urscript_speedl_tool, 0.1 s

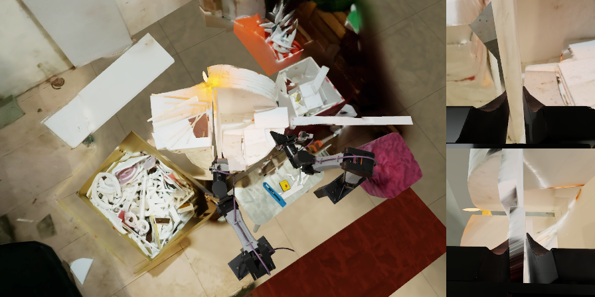R 238 1290 435, -44 -5 89, 0 100 6, 15. L -18 1207 308, -1 2 100, 100 1 1, 17. Camera 1480, 0 96 27, 100 0 0

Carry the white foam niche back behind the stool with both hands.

speedl(in_tool([-0.005, -0.004, -0.002, 0.02, 0.03, 0.04]), a=5) # right
rq_move(255) # right
speedl(in_tool([0.000, 0.000, 0.000, -0.02, -0.01, -0.02]), a=5) # left
rq_move(255) # left
